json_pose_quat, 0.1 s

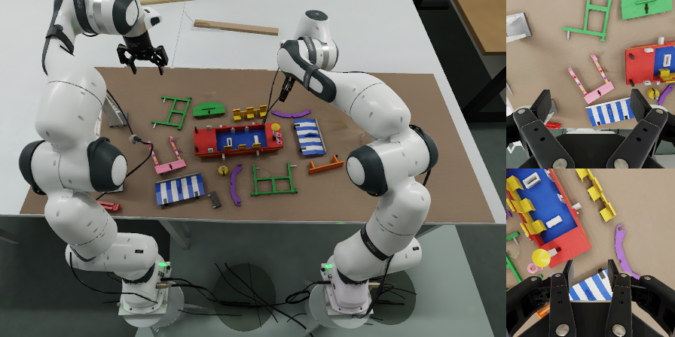R 607 -140 210, -2 17 -99, 93 -35 -8, 46. L 574 340 349, -5 1 -100, -2 -100 -1, 88. Camera -189 -7 1126, 46 -1 -89, 0 -100 2
{"right": {"position": [0.607, -0.140, 0.210], "rotation": [0.075, -0.819, -0.567, -0.039], "gripper": 0.046}, "left": {"position": [0.574, 0.340, 0.349], "rotation": [0.007, -1.000, 0.009, 0.027], "gripper": 0.088}}

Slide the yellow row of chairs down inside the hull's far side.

{"right": {"position": [0.631, -0.106, 0.196], "rotation": [0.090, -0.769, -0.630, -0.058], "gripper": 0.039}}
